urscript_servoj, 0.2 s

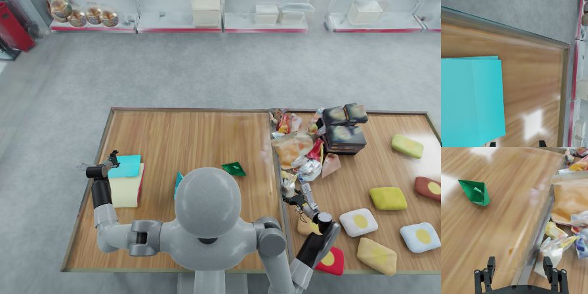R joints -42 17 60 -119 10 27 71, 253 -432 225, 74 31 -59, 39 -92 0, 69. L joints -12 47 -11 -67 -134 21 48, 513 568 164, 68 3 -73, 73 4 69, 63. Camera -138 -32 1418, 50 -2 -87, -2 -100 1
servoj([-0.7298, 0.3000, 1.0430, -2.0715, 0.1820, 0.4705, 1.2311]) # right
rq_move(0) # right
servoj([-0.2123, 0.8249, -0.1861, -1.1652, -2.3462, 0.3583, 0.8361]) # left
rq_move(22) # left

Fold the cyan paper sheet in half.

servoj([-0.0596, 0.7623, -0.3955, -1.3790, -2.3280, 0.3576, 0.9693]) # left
rq_move(0) # left
